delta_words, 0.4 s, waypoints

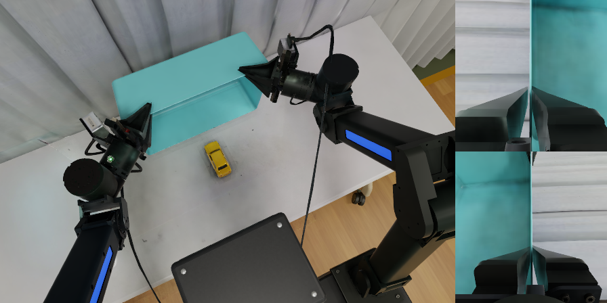R 34 541 350, -96 1 29, 0 -100 4, 3. L -156 539 262, 39 3 92, 0 100 -3, 3. Camera 844, 0 95 31, 100 0 0

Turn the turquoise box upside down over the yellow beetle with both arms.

R right 3 down 66 near 9 tipaway 9 cw 1 tipleft 4 close 3 L right 4 down 70 near 10 tipaway 9 tipleft 4 close 3
